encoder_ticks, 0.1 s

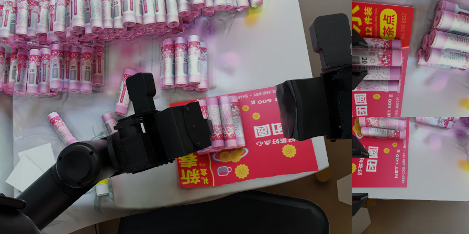R joints -42 -75 75 -120 -115 37 -36, 328 -237 130, 22 24 -95, 19 -96 -20, 50. L joints 1 25 -46 -111 93 23 62, 299 -19 51, 33 -33 -88, 18 -90 40, 33. Camera 141 -197 852, 22 28 -94, 6 -96 -27
1566,1193,2905,684,737,2471,1634,50,2064,2335,1523,783,3109,2308,2757,33

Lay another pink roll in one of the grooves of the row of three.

1566,1193,2905,684,737,2471,1634,50,2064,2337,1524,777,3112,2308,2762,38
